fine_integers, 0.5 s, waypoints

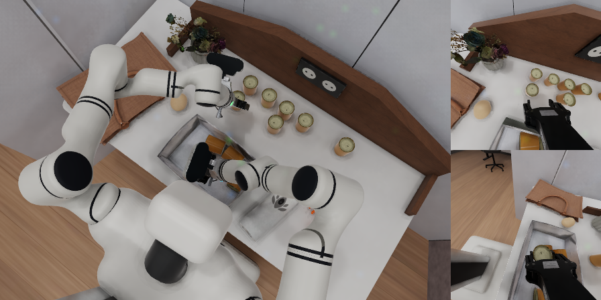R 212 140 116, -4 50 -87, 95 27 11, 52. L 441 174 120, 35 1 -94, 27 -96 9, 60. Camera 76 -66 1118, 22 17 -96, 59 -81 -1
21197,13965,11648,-16198,-22183,-5581,5162,44080,17370,11968,30199,4466,5486,6026

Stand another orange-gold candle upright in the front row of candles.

31982,-1381,15899,-21293,-17439,-9215,3683,31386,10153,11128,27072,1706,-1212,5678
